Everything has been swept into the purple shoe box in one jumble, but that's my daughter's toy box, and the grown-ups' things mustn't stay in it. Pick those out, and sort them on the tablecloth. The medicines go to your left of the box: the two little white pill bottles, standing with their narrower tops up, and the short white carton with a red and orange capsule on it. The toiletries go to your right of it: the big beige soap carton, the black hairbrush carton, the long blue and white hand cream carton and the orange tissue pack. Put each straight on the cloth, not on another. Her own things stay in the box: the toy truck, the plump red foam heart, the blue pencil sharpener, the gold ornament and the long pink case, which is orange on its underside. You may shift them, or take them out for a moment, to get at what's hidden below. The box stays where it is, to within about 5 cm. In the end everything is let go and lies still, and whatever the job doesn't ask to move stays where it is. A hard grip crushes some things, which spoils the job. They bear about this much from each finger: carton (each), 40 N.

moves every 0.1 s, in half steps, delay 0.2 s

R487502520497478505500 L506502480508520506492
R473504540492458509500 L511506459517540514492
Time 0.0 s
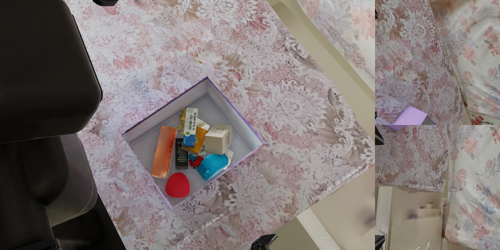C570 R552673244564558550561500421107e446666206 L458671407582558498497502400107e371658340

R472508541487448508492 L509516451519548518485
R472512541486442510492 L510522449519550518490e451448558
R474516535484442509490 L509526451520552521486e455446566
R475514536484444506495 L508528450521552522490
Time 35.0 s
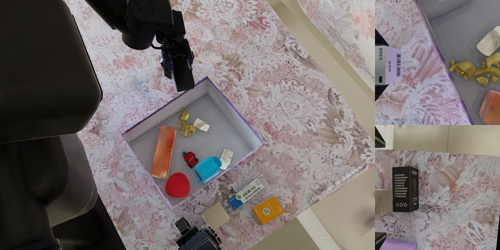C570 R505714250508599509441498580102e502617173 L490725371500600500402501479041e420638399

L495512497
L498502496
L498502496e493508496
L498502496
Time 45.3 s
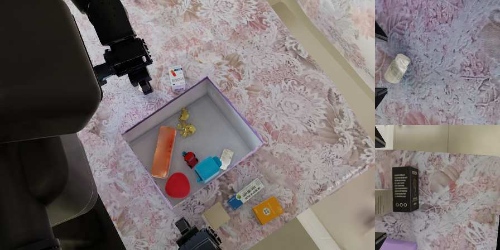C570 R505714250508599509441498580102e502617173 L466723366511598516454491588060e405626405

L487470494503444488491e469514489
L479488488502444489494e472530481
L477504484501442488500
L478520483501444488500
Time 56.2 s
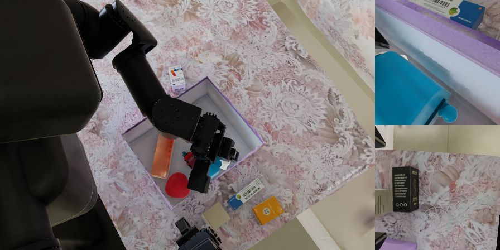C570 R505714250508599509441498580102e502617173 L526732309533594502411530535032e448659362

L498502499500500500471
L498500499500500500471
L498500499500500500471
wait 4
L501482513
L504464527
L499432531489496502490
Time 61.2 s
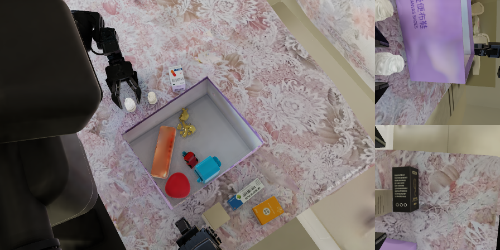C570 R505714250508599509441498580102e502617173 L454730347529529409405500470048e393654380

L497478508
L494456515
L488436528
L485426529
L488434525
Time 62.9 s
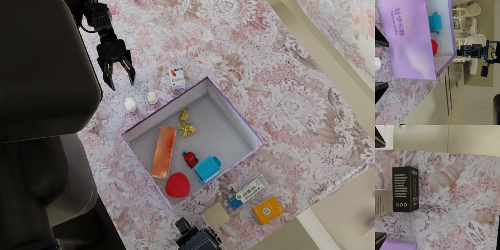C570 R505714250508599509441498580102e502617173 L452711354529529409405500470048e383639391

hold
hold
hold
hold
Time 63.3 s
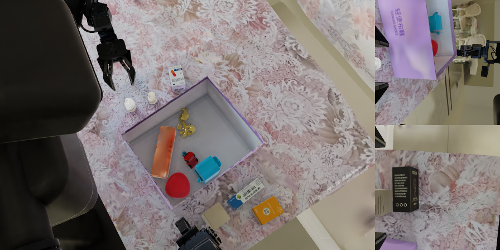C570 R505714250508599509441498580102e502617173 L452711354529529409405500470048e383639390

hold
hold
hold
hold
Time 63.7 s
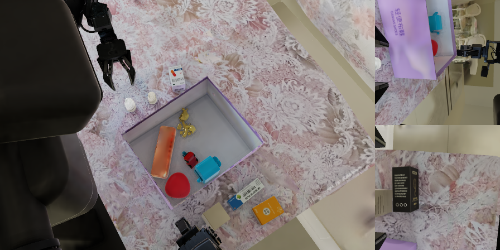C570 R505714250508599509441498580102e502617173 L452711354529529409405500470048e383639390

done
